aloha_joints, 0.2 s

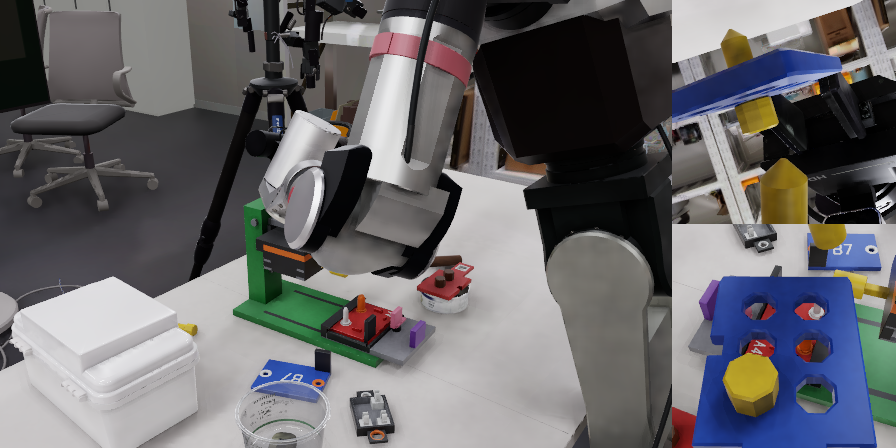R joints -48 -59 51 -75 55 -71 -21, 287 -151 197, -31 76 -58, 93 38 0, 30. L joints -17 28 -27 -110 84 48 -1, 253 -44 257, 11 -94 -32, 96 2 29, 17. Camera -308 795 590, 56 -73 -39, -79 -61 0
[-0.288, 0.483, -0.475, -1.921, 1.471, 0.840, -0.016, 0.20, -0.843, -1.026, 0.887, -1.305, 0.954, -1.247, -0.361, 0.35]

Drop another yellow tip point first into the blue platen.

[-0.112, 0.338, -0.458, -1.914, 1.482, 0.684, -0.078, 0.03, -0.843, -1.026, 0.887, -1.305, 0.954, -1.247, -0.361, 0.21]
